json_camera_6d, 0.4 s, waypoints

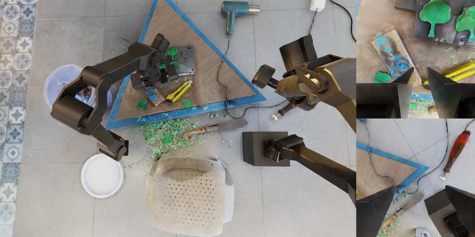R 333 -98 542, 18 -10 98, 86 49 -11, 86. L -91 -159 707, 4 11 99, 97 -24 -1, 21. Camera 796, -5 -10 -99
{"right": {"position": [0.333, -0.098, 0.542], "rotation": [0.472, -0.864, -0.174, 0.863, 0.493, -0.111], "gripper": 0.086}, "left": {"position": [-0.091, -0.159, 0.707], "rotation": [-0.238, -0.964, 0.118, 0.971, -0.241, -0.013], "gripper": 0.021}}

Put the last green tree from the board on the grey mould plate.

{"right": {"position": [0.333, -0.098, 0.542], "rotation": [0.471, -0.865, -0.175, 0.863, 0.492, -0.111], "gripper": 0.086}, "left": {"position": [-0.152, -0.063, 0.711], "rotation": [-0.558, -0.821, 0.118, 0.829, -0.559, 0.028], "gripper": 0.021}}
